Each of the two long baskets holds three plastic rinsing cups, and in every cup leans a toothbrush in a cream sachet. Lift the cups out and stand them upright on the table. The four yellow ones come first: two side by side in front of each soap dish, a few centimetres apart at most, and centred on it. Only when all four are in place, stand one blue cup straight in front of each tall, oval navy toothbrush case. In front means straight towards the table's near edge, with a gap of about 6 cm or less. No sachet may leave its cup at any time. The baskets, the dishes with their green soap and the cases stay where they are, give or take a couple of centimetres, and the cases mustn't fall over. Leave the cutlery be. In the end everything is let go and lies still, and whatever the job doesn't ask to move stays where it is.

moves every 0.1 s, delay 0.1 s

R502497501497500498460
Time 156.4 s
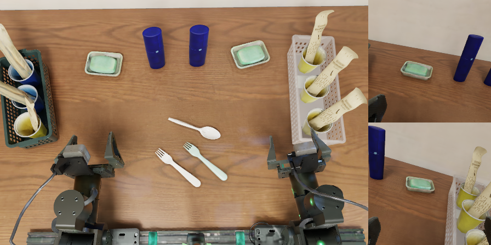C571 R563674304489510599596475513092 L444671302498509600598482503093

R503494502493499496460
R507491504486499494460
R510481506483498492473
R514476510477496489484
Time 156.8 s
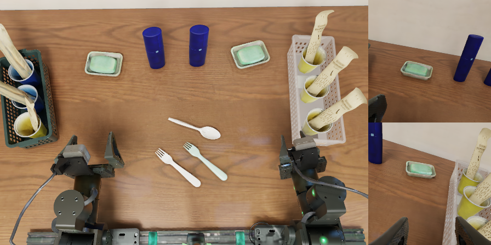C571 R565677305492526596595474515036 L444671302498509600598482503093

R516476513472493486500
R520475517471490485500
R523474519471488484500
R528481520471488485500
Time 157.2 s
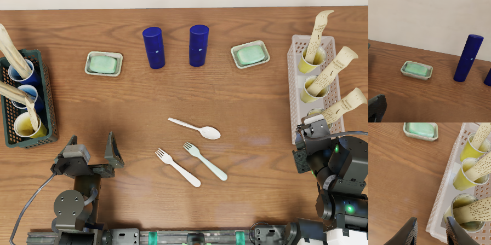C571 R572676306495564576592474528027 L444671302498509600598482503093

R531488521471487485500
R532503521472487487500
R533516520472487488500
R528520517478488490500
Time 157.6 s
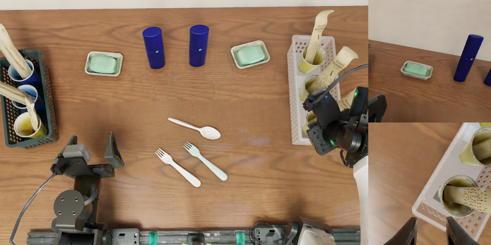C571 R580679311495591542586483548027 L444671302498509600598482503093

R522523515483489492500
R514522508489492495500
R509523503491494498500
R507514504497496498500
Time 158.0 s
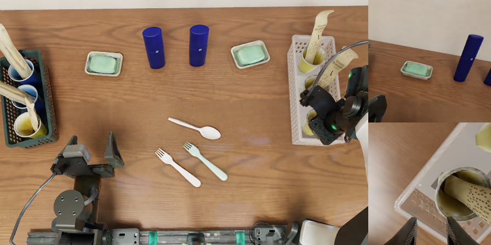C571 R584689313496598520580491559027 L444671302498509600598482503093

R506509506
R506504506
R505504503501499499500
R504504502
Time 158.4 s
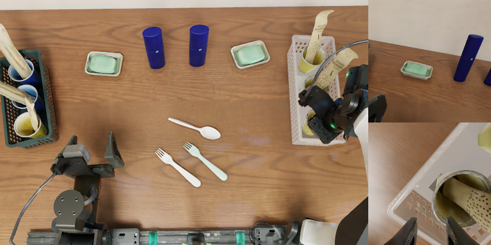C571 R585691314497598519579491561027 L444671302498509600598482503093

R504504501
R503503501
R503502501
R503502501
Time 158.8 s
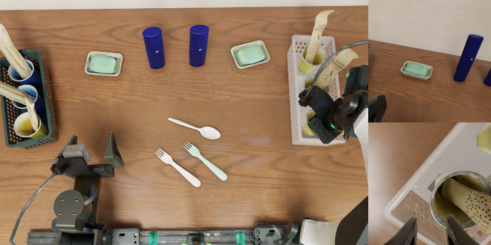C571 R586691314497598520578490561027 L444671302498509600598482503093

R502502500
R501502500
hold
hold
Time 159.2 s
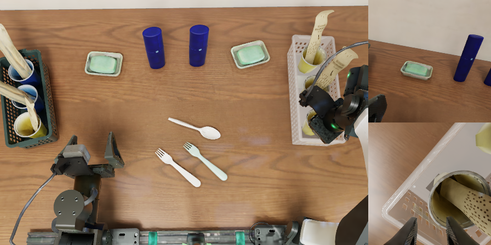C571 R586692314497598520578490562027 L444671302498509600598482503093

hold
R499507502
R497513505500499500500
R496514503
R496511501
R497505501
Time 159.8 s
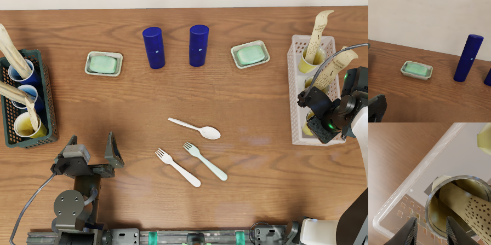C571 R587696316497598520578490562027 L444671302498509600598482503093

R497501501
R497500501
R497500501
R497500501
R497500501
R500505500500500500500
R504511499500502500500
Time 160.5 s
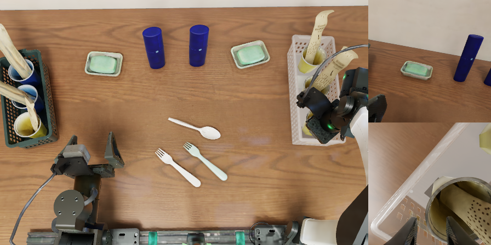C571 R586697316497598520578490562027 L444671302498509600598482503093

R507517498499503500500
R508519498499504500500
R508516498499504500500
R507512498499503500500
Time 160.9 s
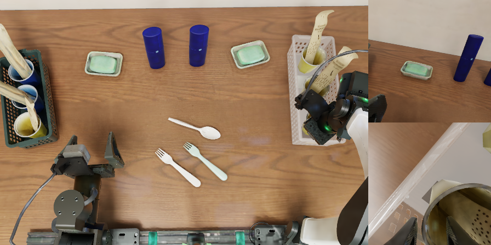C571 R587702316498598520578489561027 L444671302498509600598482503093

R500508500499501500485
R495505502499498500485
R495503501500499500493
R496501501
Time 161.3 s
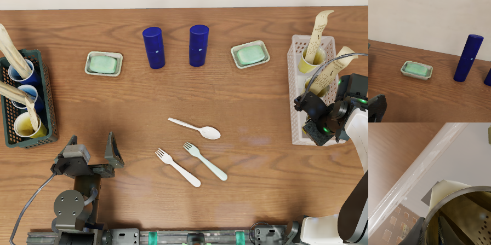C571 R588705316498598519578490561012 L444671302498509600598482503093

hold
hold
hold
hold
R500498500500500500495 L498496501498501501460
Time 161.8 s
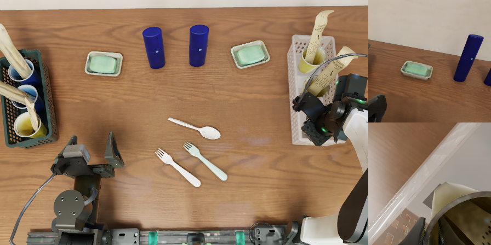C571 R587705316498598519578490562012 L444671302498509600598482503093

R500496500500500500495 L496493502497501503460
R502487507503500499500 L492489504493502504460
R504478513507500498500 L491479505493504506473
R504472513507500498493 L486471508490506508485
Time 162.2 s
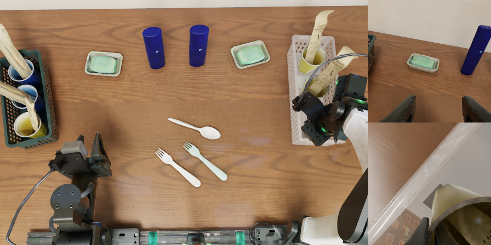C571 R587705316498598519578490562006 L440673303495518598598484508035

R503467512506500499494 L485470510487508509500
R503457511506499499495 L481467512484511510500
R503450511506499499495 L480465514484513511500
R500438517506495497495 L476462516485515512500
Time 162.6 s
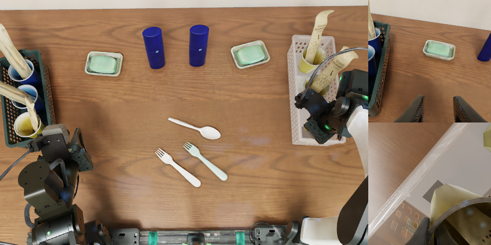C571 R587697316498598518578491562006 L429669305493544590599491512027

R497430522506491496495 L474461517487516512500
R488434527507488496495 L468461518487516512500
R480444527507486496495 L464462518488516513500
R462462525504484500495 L459466517488516513500
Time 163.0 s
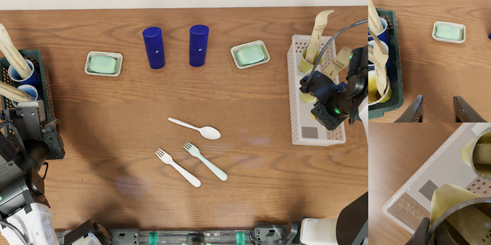C571 R584680321498598521573487567006 L420663308499563577600496504027

R448475524502483503495 L455471516487515513500
R439487523501482504495 L454476516487517513500
R435492521501483505495 L454482516487517513500
R434497520501485505495 L456493515486518512500
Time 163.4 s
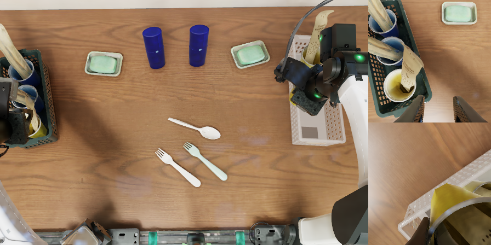C571 R567674327494598520558487581005 L406659312506579561600500491027

R433501519500486505495 L459501515486518511500
R434506517501486503495 L464513515485519509500
R434508516502487502495 L468521515485519508500
R435509513502487501495 L471530514485518506500
